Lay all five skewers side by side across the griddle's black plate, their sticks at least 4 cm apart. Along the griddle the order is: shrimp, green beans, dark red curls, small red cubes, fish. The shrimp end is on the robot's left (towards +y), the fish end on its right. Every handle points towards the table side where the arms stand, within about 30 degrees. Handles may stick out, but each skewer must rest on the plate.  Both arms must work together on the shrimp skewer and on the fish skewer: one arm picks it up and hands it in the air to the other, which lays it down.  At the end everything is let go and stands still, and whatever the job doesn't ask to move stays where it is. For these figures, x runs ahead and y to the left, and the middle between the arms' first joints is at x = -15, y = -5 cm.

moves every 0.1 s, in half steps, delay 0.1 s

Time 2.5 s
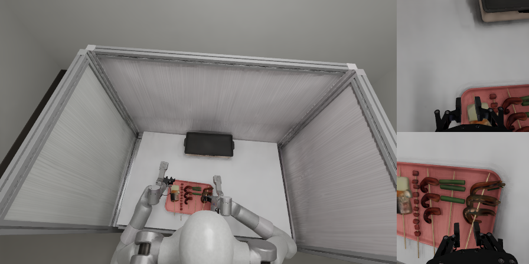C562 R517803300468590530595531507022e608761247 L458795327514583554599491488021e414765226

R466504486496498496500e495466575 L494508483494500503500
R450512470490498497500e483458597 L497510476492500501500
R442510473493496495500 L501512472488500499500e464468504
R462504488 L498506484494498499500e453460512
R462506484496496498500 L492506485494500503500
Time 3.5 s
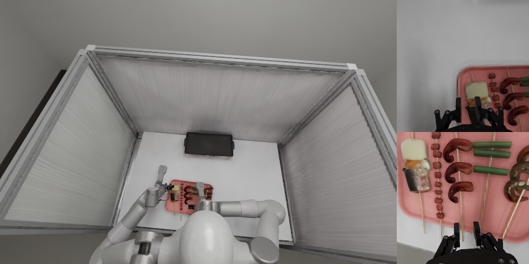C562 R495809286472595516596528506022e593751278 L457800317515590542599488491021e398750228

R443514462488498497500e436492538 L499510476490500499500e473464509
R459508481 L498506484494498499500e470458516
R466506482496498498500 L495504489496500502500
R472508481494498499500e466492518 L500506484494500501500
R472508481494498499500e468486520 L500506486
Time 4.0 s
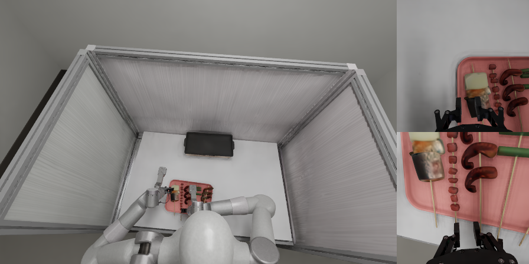C562 R485811278473596507596527505022e583750283 L457802312515592536599487493021e394744230

R479504492 L499504492498500500500e485476508
R481504492498500500500 L499502492498500500500e483472510
R485504490 L497502492496502500500
R487504489496500498500e483492508 L501502494
R487504489e483490510 L500502496
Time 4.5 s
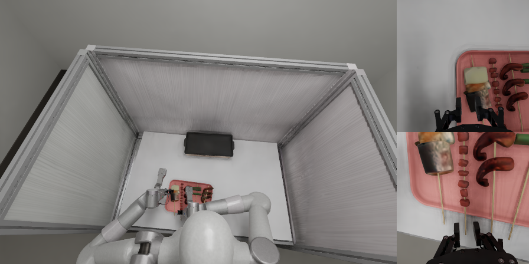C562 R480813276474596505596526505022e577749285 L457802310515593534599486493021e392741231

R487502495 L500502496498500500500
R489502493498498500500 L500500496e489480509
R494502497 Le489482509
hold
hold
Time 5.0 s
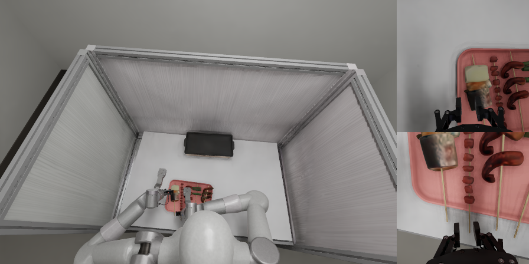C562 R479813275474596504596526505022e575749286 L456803309515593533599486493021e391739232

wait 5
R499516490502502496494
R498530482501504492494
R497534476499502490500
R498518486
R501516494
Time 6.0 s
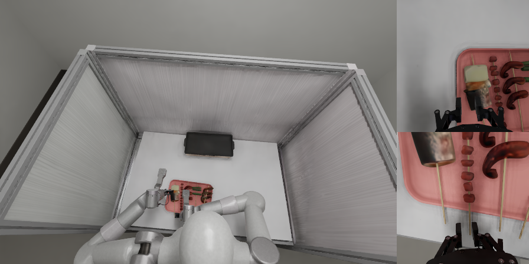C562 R478817272478597504597522504016e571750285 L457803309515593533599486493021e391739232

R502520500
R502522500
R502518500
R502516500
R502516500
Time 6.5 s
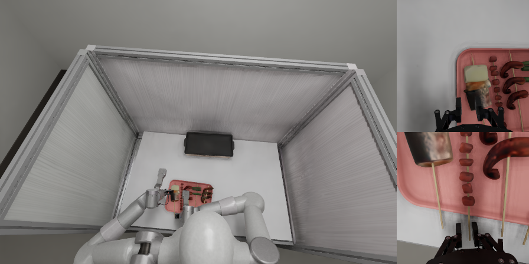C562 R478822272478598504598522503016e570752284 L457803309515593533599486493021e391739232

R502516500
R504512500
R502506500
R502504500
hold
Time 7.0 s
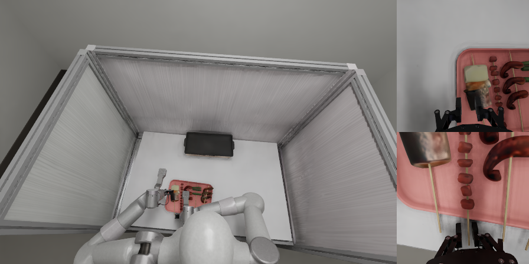C562 R478824272479598504598521504016e570752284 L457803309515593533599486493021e391739232

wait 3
R502500502500502498484
R502500502500502498484
R500500500500500500493
hold
hold
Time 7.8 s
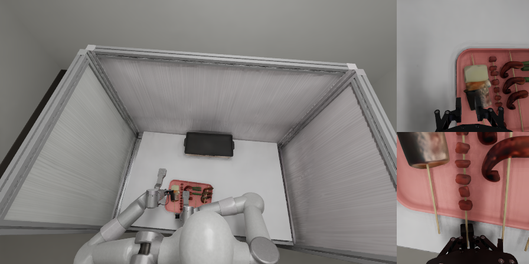C562 R478824272479598504598521503003e571752284 L457803309515593533599486493021e390738231

hold
R500476504 L493504495498498496500
R501452510 L489506491495498493500
R505438528504502504499 L479508488493498491500
R515438539509502505499 L476510487493498491500
R521438544509502505499 L474512483491498491500
R514458531506502503499 L482508488493498495500
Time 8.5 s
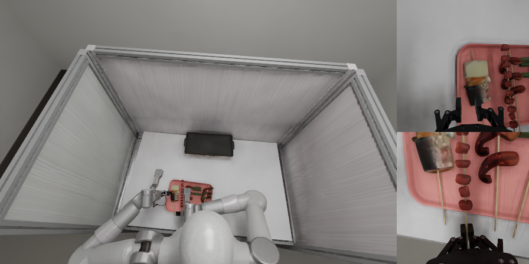C562 R480811277477597507597523503003e574747287 L454804306524593528597476495021e388732228

R519464538506502503499 L481508490495498495500
R525460545508502503499 L482508488493498491500
R531454559511502505499 L476512485491496491500
R521468540506500503499 L485508490495498495500
R527480543504502502499 L492510485493498495500
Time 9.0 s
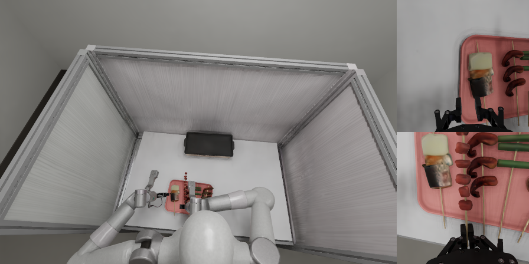C562 R486802287474596513597526504003e582740290 L450806303530592524595470497021e388730223

R534482552504502502499 L500512480491498493500
R542480566506504501499e550468500 L497514478491496493500
R529484545504502502499 L498508484493498495500
R532490547504502500499 L513508486494498499500e491484513
R537496554 L524508485496498502500e489484525
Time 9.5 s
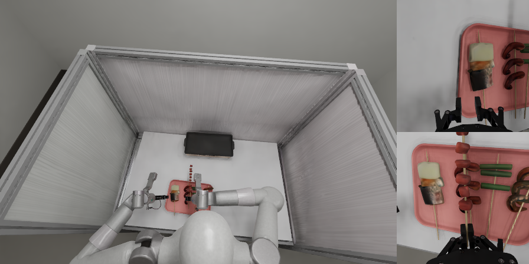C562 R493799298473595515596526504003e591735289 L452808299534592519594465502021e388730222

R546498567504504498499 L532510480495500505500
R534498546 L522506485
R531498545 L523502491499502506500
R539498554500502500499 L529504491499500508500
R550498569 L541502489499500506500
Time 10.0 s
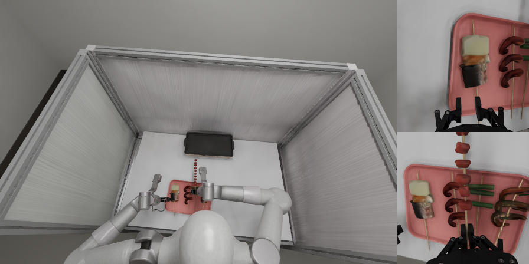C562 R501799309474595517597525504003e597732288 L458810296530594516595469503021e387730227

R534498546e519502488 L530500497
R534498546502504498499e515506488 L530500497500500504500
R538502550 L531504492499500508500
R548502563502504498499 L545502489498500504500
R531500545 L532500496500500502500
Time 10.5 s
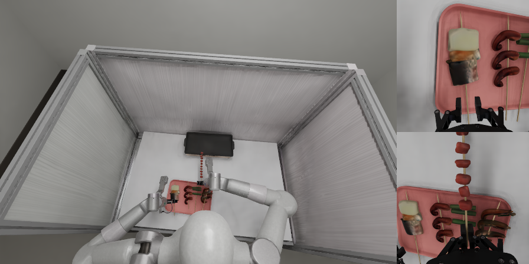C562 R511799321476595517597524502003e603731285 L465811293524596515597475504021e391739231

R531498545502504498499 L530500497498500504500e511522529
R539498554 L534502494499500506500e515526539
R548498567502504498499e511502491 L541502491499502506500
R534498546e507508493 L530502495
R531502541 L532500494500500504500e511512539
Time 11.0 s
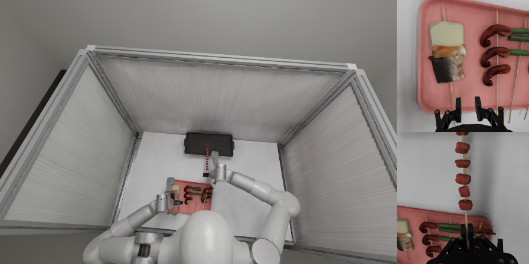C562 R520799334478596519597522501003e605729284 L473811291520597513598480504021e396747238

R538502550500502500499 L531502492499500508500e497484579
R550498565502504498499 L537502492499502508500
R534496546 L520502502501502508500
R531498545500504498499e494506503 L522502499501502508500e508470582
R536502552496502500499e489508505 L528502495499500508500
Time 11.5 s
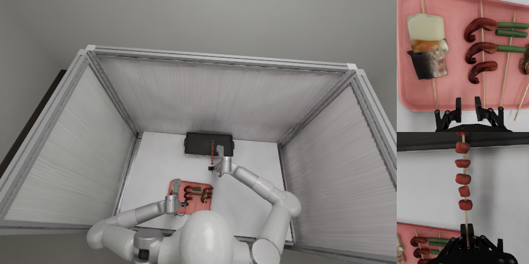C562 R529799346479596519598521499003e605729284 L482812288514598512599485505021e398744256

R541506556494502501499 L532502496501502508500
R529504541 L523500503503502506500
R520500534494502501499 L518500502501502506500
R518502530490500501499 L518502498e527478557
R516502530492502501499 L516502500500502504500
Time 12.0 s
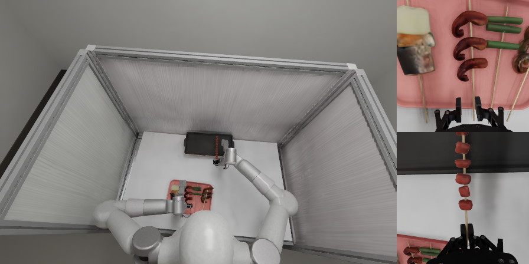C562 R537801356479597513598521497003e602729286 L488813287510599511599490505021e403738273

R513502525494502501499 L512502501
R508504517494500501499 L510502499500500504500e520488532
R506504513494500501499 L508502499e520484532
R505504511 L508500503
R505504509496500500499 L508500501
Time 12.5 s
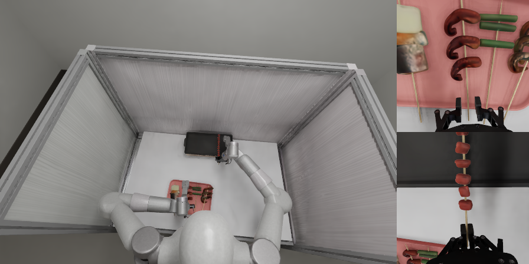C562 R540802360479597508598521496003e597731288 L491813286508599511600492505021e408735281

R507502511494500501499 L508500499500500502500
R505500511 L506502499e517484526
R499502506 L504502502e512486521
hold
hold
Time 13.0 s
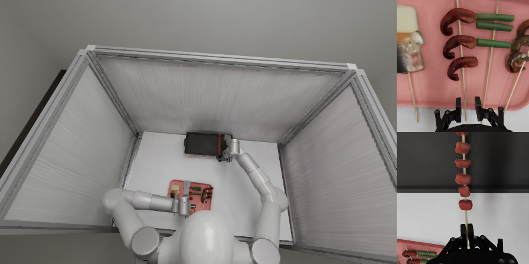C562 R542802362479598506598521495003e594732289 L492813286507599511600493505021e410734284

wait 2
R498510500 L499516490500502500495
R498520500 L498530480500502500495
R500522498 L497534474
R500512498 L498520484e509496511
R500510500 L499518492e510490515
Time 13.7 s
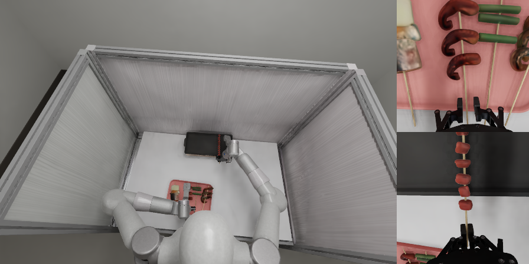C562 R541805362479598506598521495003e594733289 L492818282507599511600492505017e411736284

R500510500 L498518502
R500512498 L500520500
R500510498 L500516500
R500510500e498494504 L500516498
R500508500e498494504 L500516498e509494511
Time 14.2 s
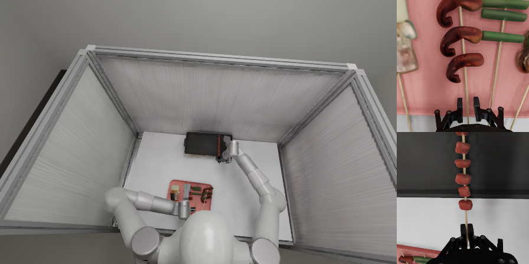C562 R541808362478597505597522495003e593734289 L492822283507599511600493504017e412735286

R502506502 L500516498e512494513
R500504502 L498510502
L500504500
hold
hold
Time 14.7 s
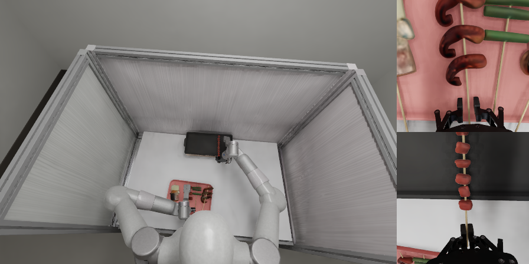C562 R541809362479598506598522495003e593733289 L492825283507599511600493504017e413734287

hold
hold
R500500500500500500519 L500500500500500500483
R500500500500500500519 L500500500500500500483
R500500500500500500515 L500500500500500500492
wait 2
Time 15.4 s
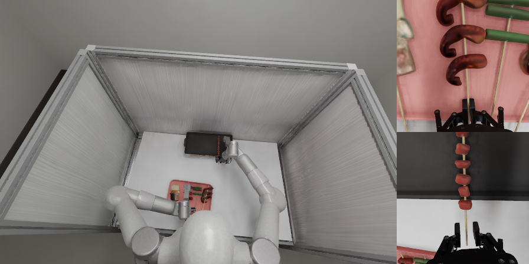C562 R541809362479598506598522495020e594733289 L492825283507599511600493504003e413734287

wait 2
R504482496504500500500 L496478500
R505462489510500499500 L494454503
R507458473512502501500 L500436518
R503464457510504503500 L505430530504502498499
R502470449508504503500 L508428535507502495499
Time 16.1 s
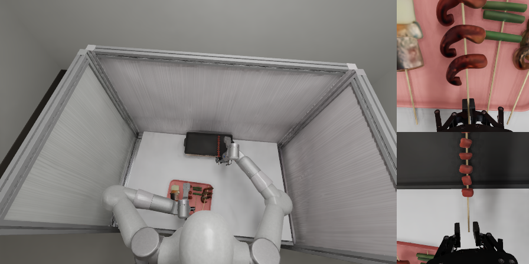C562 R541802359479597512597522495020e600733286 L491816284507599510600493504003e411731287

R502482468 L505456522506500497499
R500496464502502502500 L512466533505500495499
R492504449500504504500 L521464546505500493499
R491508437499504506500 L526456563509500493499
R497506458 L517470542507500495499
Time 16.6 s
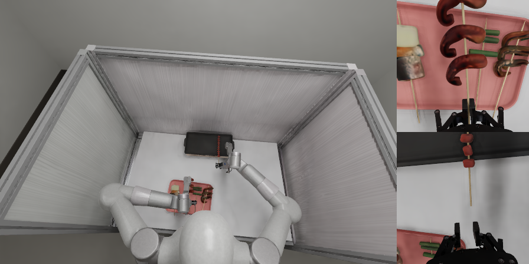C562 R539800346476596516596526493020e610734278 L495804294511598515599489503003e410725288

R497506458498504504500 L518478546505502493499
R492508449501506506500 L521482558505502491499
R491512437499504506500 L521478576507500491499
R495508458 L514486549504500496499
R493508459498504502500 L514492551504500496499
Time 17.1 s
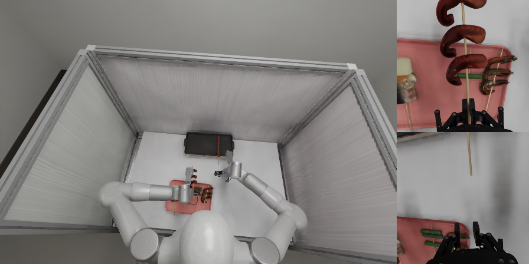C562 R537802335473595516595529490020e615736271 L499799306516597519599483501003e410722290

R488508449500506502500 L519496560503502494499
R487512437498504502500 L521494574503502494499
R493510457 L514496549e506518499
R491510459498502500500 L517500544502500496499
R486510451500504500500 L523502556
